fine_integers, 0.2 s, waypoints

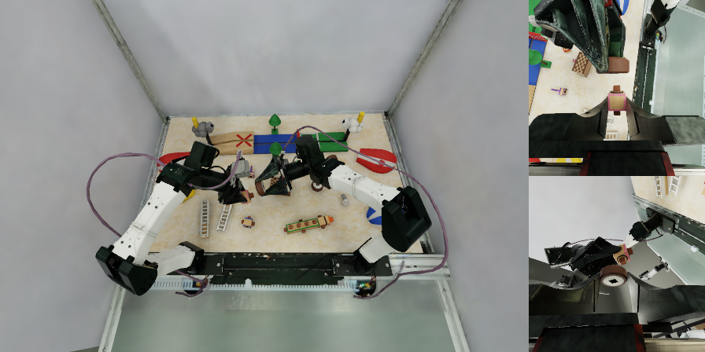R 201 50 273, -21 95 -25, -52 -32 -79, 51. L 175 107 253, 2 -82 -57, -97 -14 18, 31. Camera -156 12 972, 49 4 -87, 1 -100 -4
20070,4970,27333,-18248,3708,5856,5140,17461,10709,25344,17993,-14137,7589,3116

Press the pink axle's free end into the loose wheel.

20386,4871,27332,-18251,3985,5862,1012,18683,10141,27004,17801,-14305,8546,0
